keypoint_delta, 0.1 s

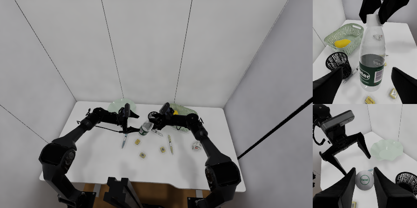R -6 684 454, -86 38 35, 45 22 87, 29. L -94 741 456, 85 51 11, 12 2 -99, 81. Camera 965, 1 78 63, 100 -2 0

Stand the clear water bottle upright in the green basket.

R549468520524529538526522513 L441488473491520507467533512
